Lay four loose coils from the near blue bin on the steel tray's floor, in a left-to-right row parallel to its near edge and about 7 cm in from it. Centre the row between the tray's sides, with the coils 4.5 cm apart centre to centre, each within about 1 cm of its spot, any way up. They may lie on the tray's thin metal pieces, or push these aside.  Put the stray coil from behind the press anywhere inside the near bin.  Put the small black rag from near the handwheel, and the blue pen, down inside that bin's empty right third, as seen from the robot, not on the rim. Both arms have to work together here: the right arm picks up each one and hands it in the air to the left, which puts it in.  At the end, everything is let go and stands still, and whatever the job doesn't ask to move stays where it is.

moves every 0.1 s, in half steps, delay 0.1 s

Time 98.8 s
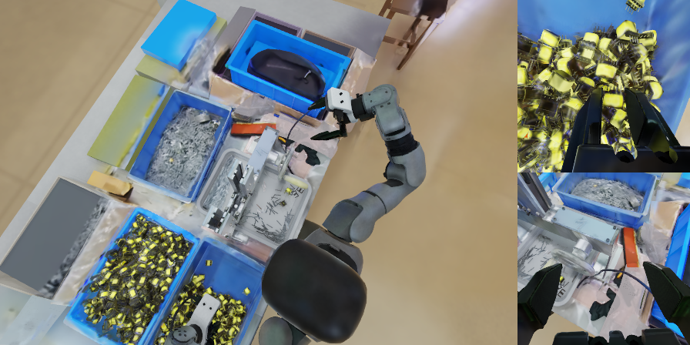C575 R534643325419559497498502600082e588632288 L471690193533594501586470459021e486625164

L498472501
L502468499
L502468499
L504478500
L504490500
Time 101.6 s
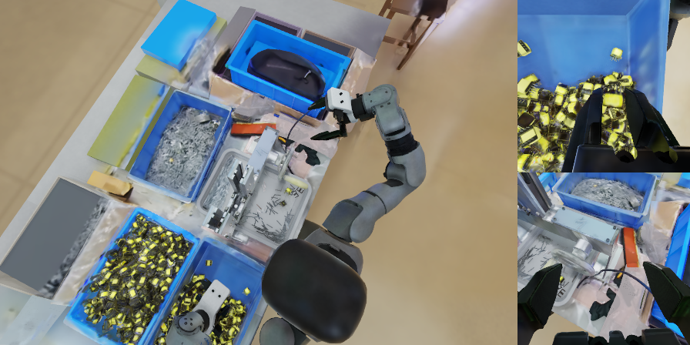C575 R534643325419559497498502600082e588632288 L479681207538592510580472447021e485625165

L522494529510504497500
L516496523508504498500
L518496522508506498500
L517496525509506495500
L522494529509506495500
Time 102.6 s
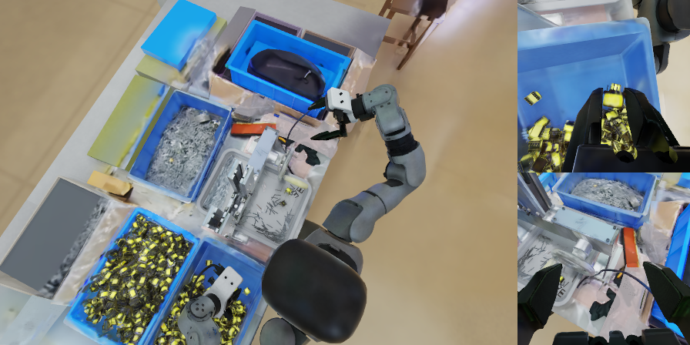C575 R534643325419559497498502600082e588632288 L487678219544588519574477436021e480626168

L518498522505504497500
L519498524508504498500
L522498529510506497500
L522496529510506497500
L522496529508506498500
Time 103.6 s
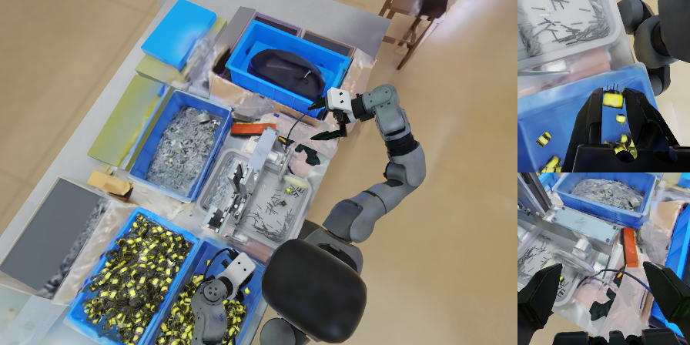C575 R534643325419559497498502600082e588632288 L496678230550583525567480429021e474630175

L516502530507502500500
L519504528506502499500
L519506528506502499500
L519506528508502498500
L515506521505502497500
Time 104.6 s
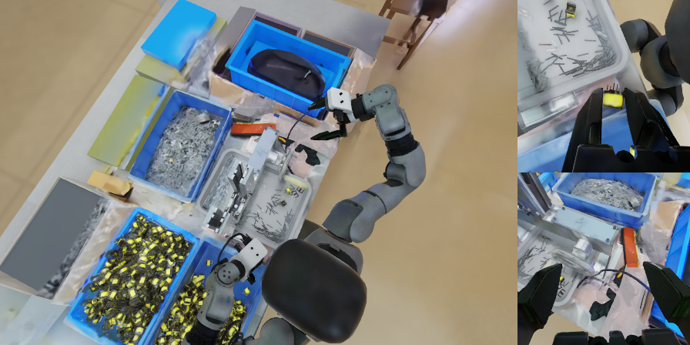C575 R534643325419559497498502600082e588632288 L503681242552580531564487424021e468637186

L516518523502498499500
L514520524
L513516518502498499500
L510518517
L511520519
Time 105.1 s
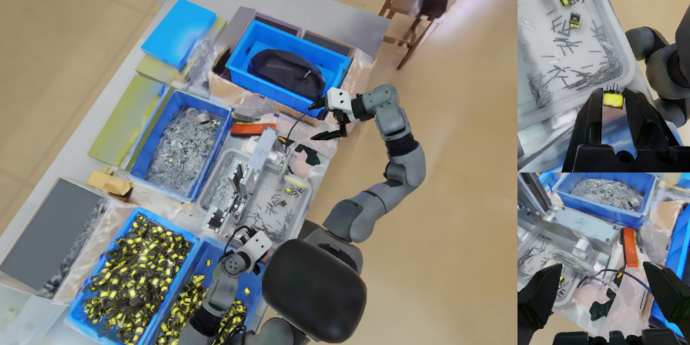C575 R534643325419559497498502600082e588632288 L506683246553578533565488425021e467641191

L514522524500498500500
L513524522
L512524521501496502500
L512524521
L513522522
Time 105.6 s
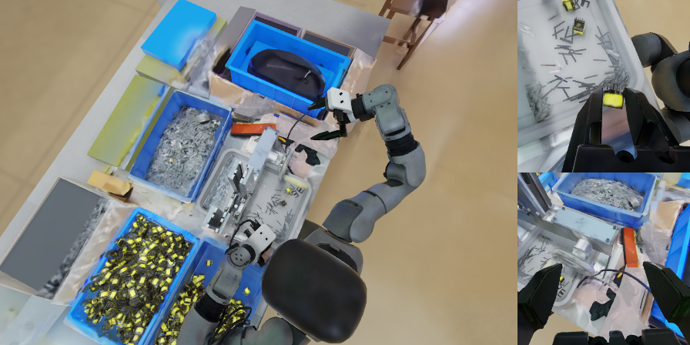C575 R534643325419559497498502600082e588632288 L510688252553577535566488426021e467646198

L510518520501498502500
L509520518
L509522518499496503500
L512522523499496503500
L512524523499494503500
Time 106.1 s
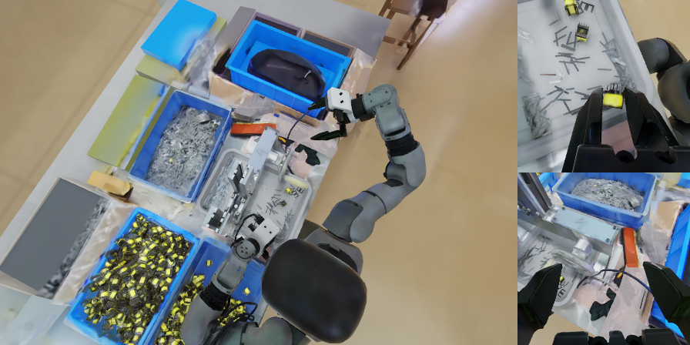C575 R534643325419559497498502600082e588632288 L512692257551577537568490427021e468650203

L513524522
L512524521500496504500
L511522522
L509520518500496504500
L508518516
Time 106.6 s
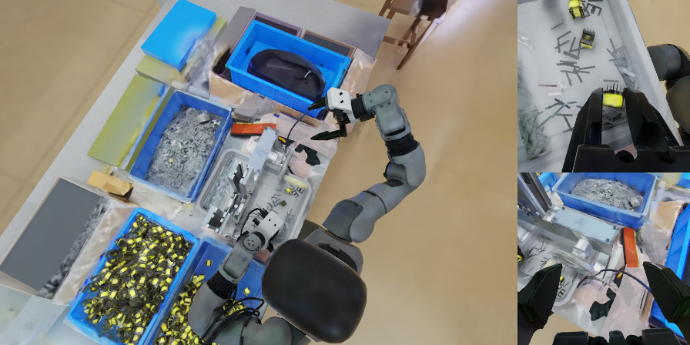C575 R534643325419559497498502600082e588632288 L515696261549578539570490430020e470654208

L509516515
L509516515499498503500
L508514514
L507514512499498503500
L507512512
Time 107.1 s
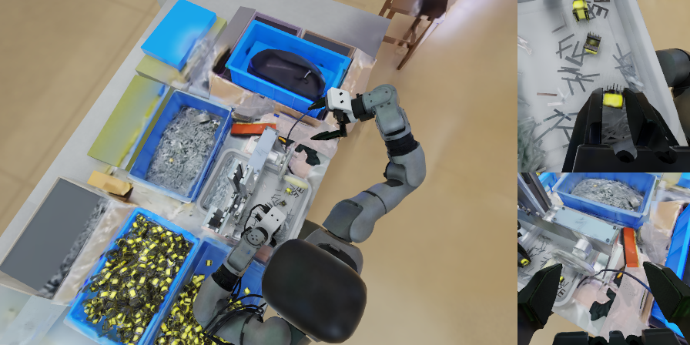C575 R534643325419559497498502600082e588632288 L516699265548578540572491432020e472656211

L506512510499498503500
L506510510
L505508509
L507508508501500502500
L507506508e511514507
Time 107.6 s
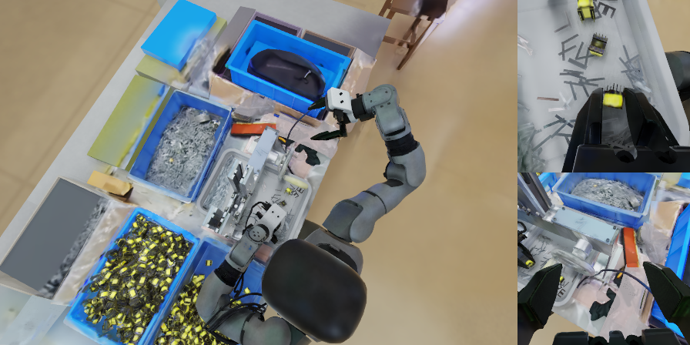C575 R534643325419559497498502600082e588632288 L517701267546579540574491433020e474658213

L510506508501500502500
L506504510
L504502511502498503500
L503504510
L506504510
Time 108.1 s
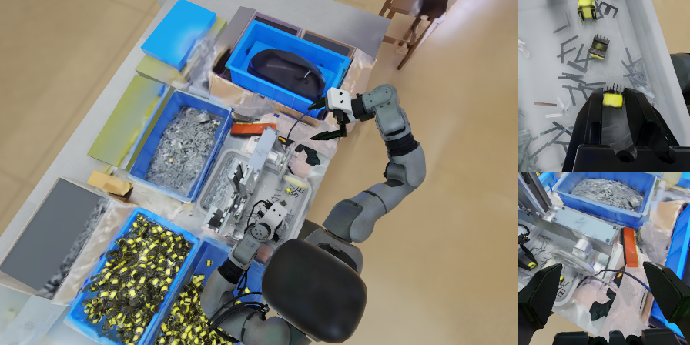C575 R534643325419559497498502600082e588632288 L518703268545580541575491434020e475660214

L506504510
L509504511
L509504507501500502500
L508502505
L505500501
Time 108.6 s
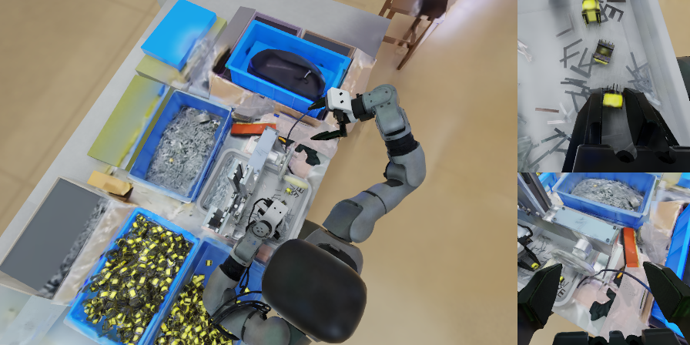C575 R534643325419559497498502600082e588632288 L518704270544580542576492435020e476661215

L504500500
L506498499
L507498500
L506498499
L504500500
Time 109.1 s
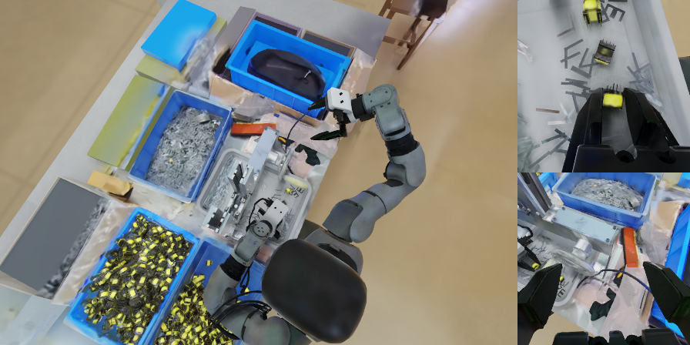C575 R534643325419559497498502600082e588632288 L518704270543580542576493435020e477661216

hold
hold
hold
hold
L500500500500500500516
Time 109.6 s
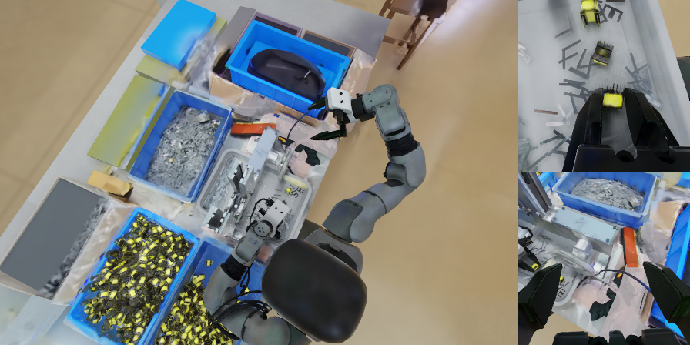C575 R534643325419559497498502600082e588632288 L519704270544580542576493435020e477661216

L500500500500500500516
L500500500500500500510
hold
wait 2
L495490496
L491480489503502501500
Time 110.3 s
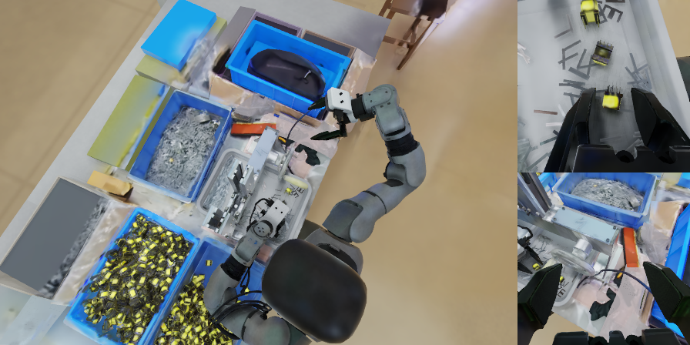C575 R534643325419559497498502600082e588632288 L519704270544580542575493435035e476660215

L489470486
L487468487504504500500
L488468488504504500500
L489472490
L491474485503506501500
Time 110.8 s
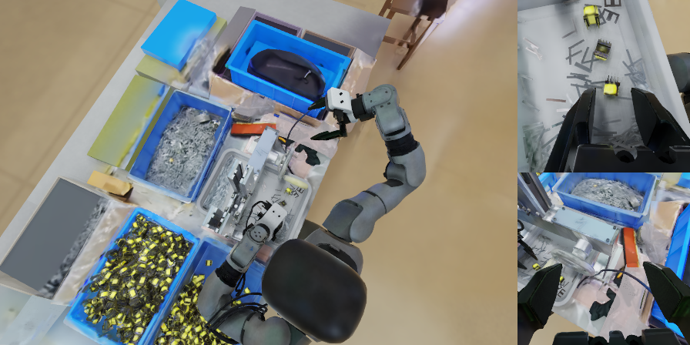C575 R534643325419559497498502600082e588632288 L516698267544579543574495433035e474658213

L488478479503508501500
L485478474502508503500
L488478477504508502500
L488476477504510502500
L486478476504510502500
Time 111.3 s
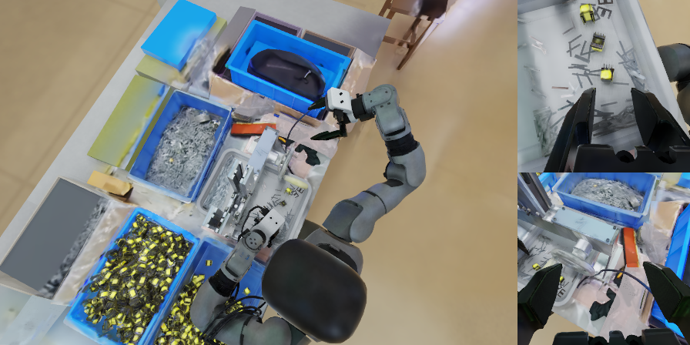C575 R534643325419559497498502600082e588632288 L513694262545580541570497429035e470654208

L488478479504510502500
L484480481502508503500
L484480481502508503500
L480480482502506503500
L481480479502508503500
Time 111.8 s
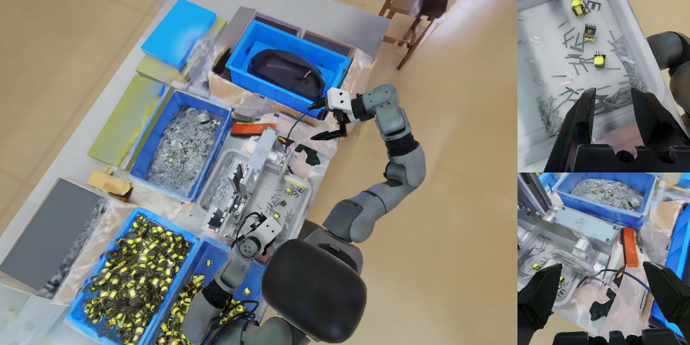C575 R534643325419559497498502600082e588632288 L510690256546580538566498424035e468649203

L479480480501508506500
L479480480501508506500
L482480481501508506500
L484484484502506503500
L483486482500506504500
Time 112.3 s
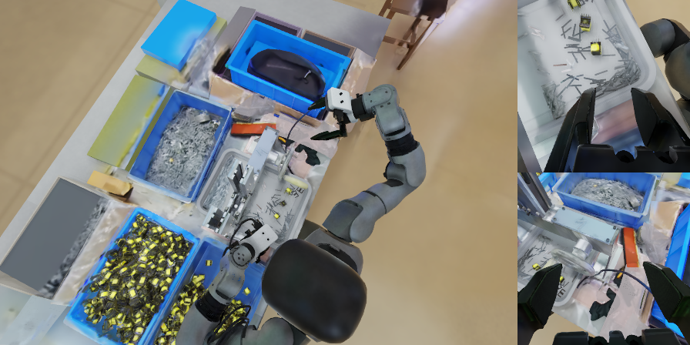C575 R534643325419559497498502600082e588632288 L506687251546582535561500421035e467643197

L478486483499504505500
L476484479500506507500
L476486479500506507500
L476486479500506507500
L478486478497506507500
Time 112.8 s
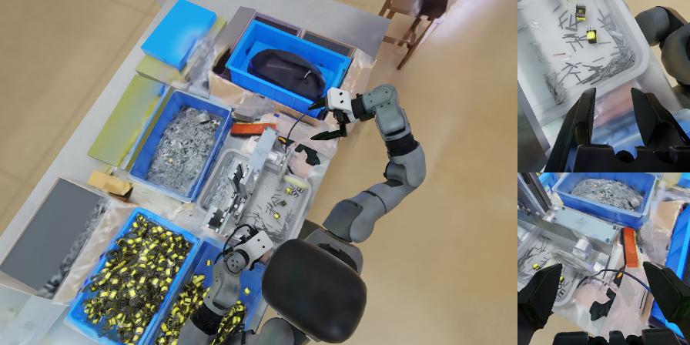C575 R534643325419559497498502600082e588632288 L502684247544584532557502418035e467639191

L477486477497506507500
L479490480499504505500
L477492481497504507500
L476494479495504508500
L474494476495504508500
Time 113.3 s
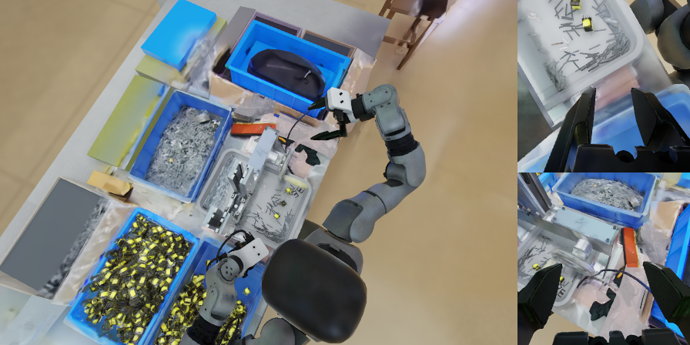C575 R534643325419559497498502600082e588632288 L497681242541587528554502416035e468635186

L474496476495504508500
L474496476495504508500
L474496476493504509500
L471494475493502509500
L474496480495502508500
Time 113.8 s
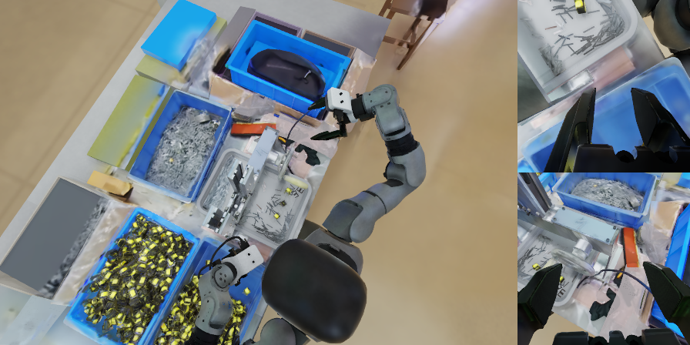C575 R534643325419559497498502600082e588632288 L493680236537590523550501414035e470632181

L474498480495502508500
L473502479492502507500
L470502476491500508500
L469502475492500510500
L469502475493500509500
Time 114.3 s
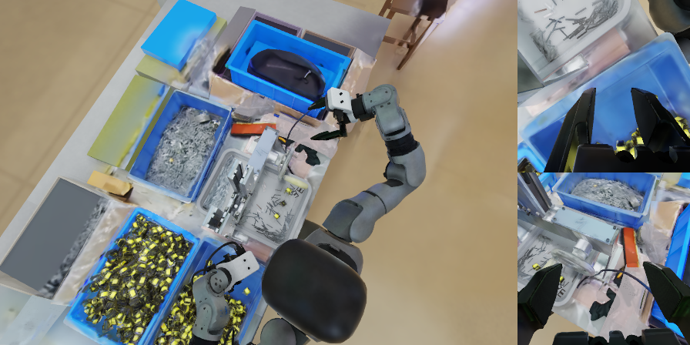C575 R534643325419559497498502600082e588632288 L488680232534593518548500412035e472630178

L470502474493502509500
L470504474492502507500
L474504476492500507500
L474506476492500507500
L473506474491500508500
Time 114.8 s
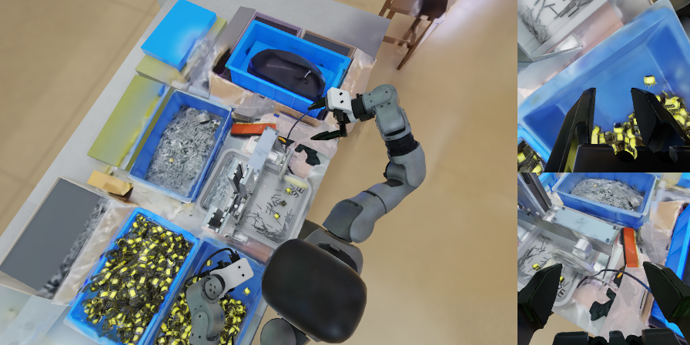C575 R534643325419559497498502600082e588632288 L483680227529595513545498411035e474629175

L470506474491500508500
L469506472491500508500
L471508471491500508500
L471508471490500506500
L471508471490500506500
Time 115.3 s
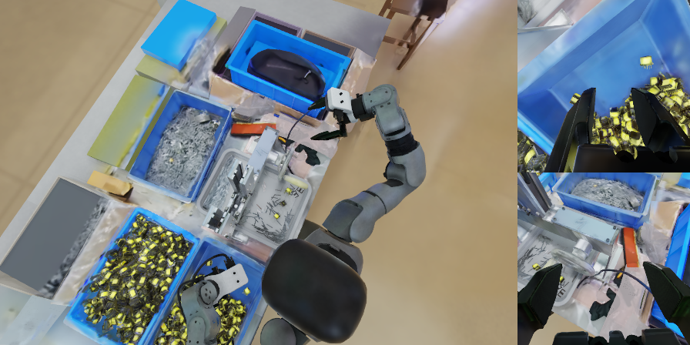C575 R534643325419559497498502600082e588632288 L478681221524597506543495410035e476629173

L477506477491498505500
L477506477492498507500
L476506475491498508500
L471508471489498509500
L470508469489500509500
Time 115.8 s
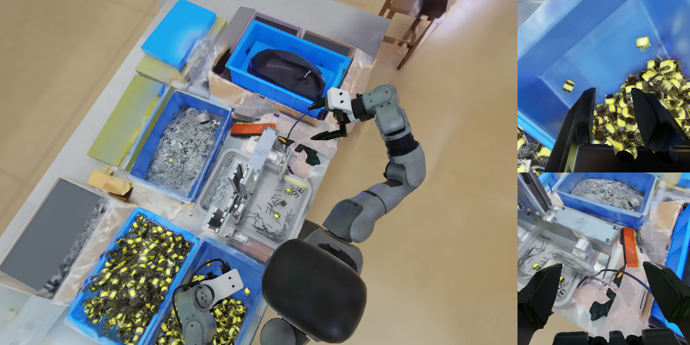C575 R534643325419559497498502600082e588632288 L474682217519598501542493410035e477628172

L472508468491500508500
L472506468491500508500
L474506471490498506500
L478506476491498505500
L481506476491498505500
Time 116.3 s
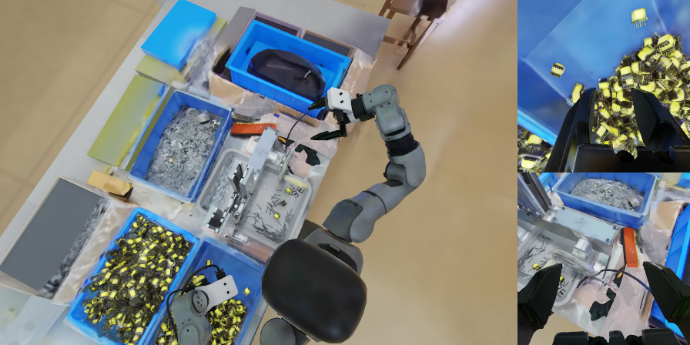C575 R534643325419559497498502600082e588632288 L469684212514599494541489409035e478628170

L481506476493498504500
L481504476493498504500
L482504478493498504500
L483504480493498504500
L486504480493498504500
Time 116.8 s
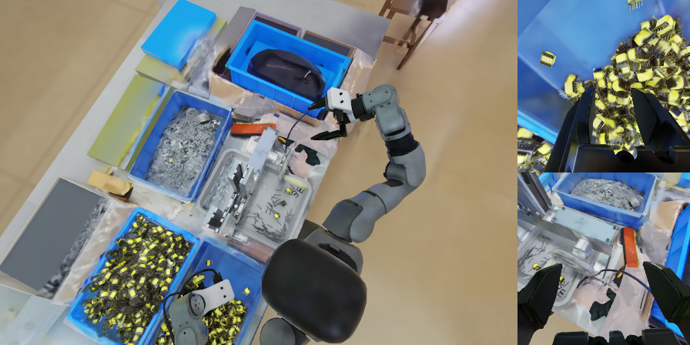C575 R534643325419559497498502600082e588632288 L466684208511599491539487409035e479628170

L486502480493498504500
L487502482495498503500
L488502484495496503500
L490504483494496501500
L490502483494496501500
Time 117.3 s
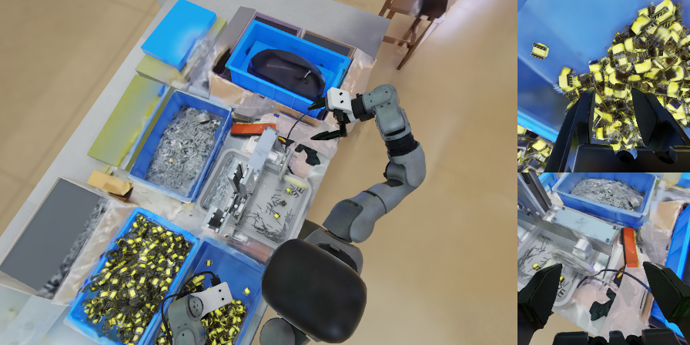C575 R534643325419559497498502600082e588632288 L464685206508599488539485409035e479628169

L488502484495496503500
L489502486
L488504484495498503500
L490504483495498503500
L489502486495498503500e503490501
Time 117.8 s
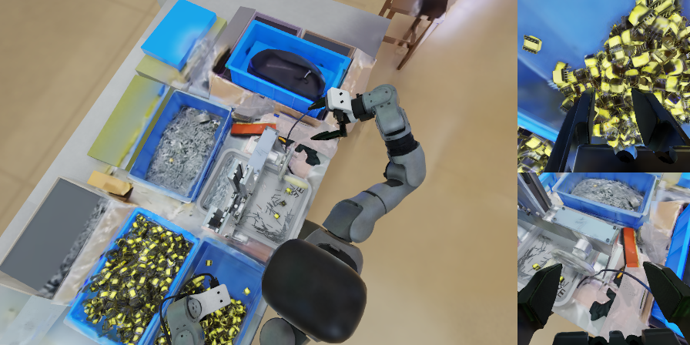C575 R534643325419559497498502600082e588632288 L463685204507599485538484409035e479628169

L491502485495496503500e503490501
L492506484496496500500
L500510481495494496500
L496504489
L495502491
